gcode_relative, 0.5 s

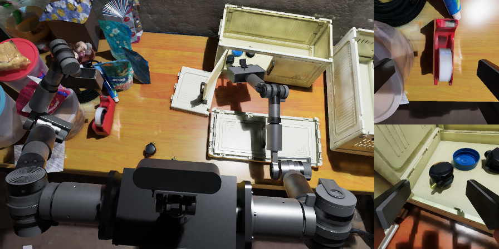R 713 -215 100, 76 29 -58, 26 -95 -14, 56. L 457 408 208, -1 -1 -100, -1 -100 1, 80. Camera -45 -16 1236, 35 1 -93, 7 -100 2

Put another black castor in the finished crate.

T1 G91 G1 X-129.2 Y26.9 Z1.8 A-4.4 B0.4 C-1.3 S55.5
